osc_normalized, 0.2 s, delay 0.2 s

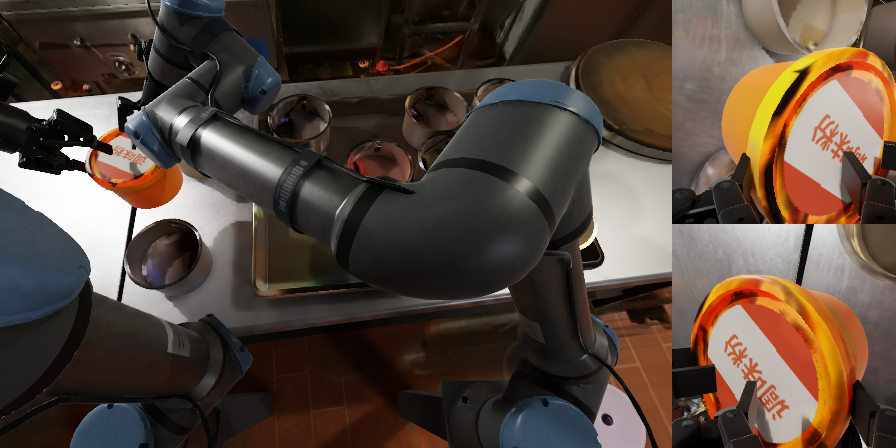R 504 355 249, -18 56 -81, 28 -76 -58, 62. L 471 452 251, 18 -51 -84, 29 -79 54, 62. Camera 78 -4 766, 44 0 -90, -1 -100 0

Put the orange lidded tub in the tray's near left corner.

[-0.018, -0.067, 0.003, 0.003, 0.002, 0.021, -0.40, -0.025, -0.069, 0.000, -0.002, 0.000, 0.019, -0.41]
